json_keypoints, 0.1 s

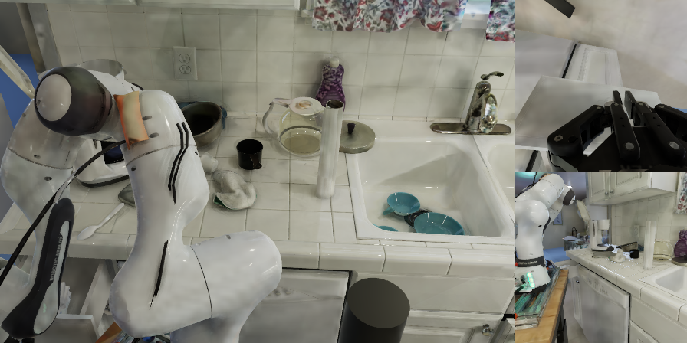R -93 454 91, 32 21 -93, -59 80 -3, 12. Camera -381 -305 1095, 69 37 -62, 48 -88 0
{"arm": {"points": [-131.3, 429.6, 202.5, -83.4, 441.3, 91.9, -102.7, 467.4, 91.1]}}

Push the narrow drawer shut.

{"arm": {"points": [-124.2, 435.7, 161.7, -77.9, 448.5, 50.6, -97.0, 474.7, 50.4]}}
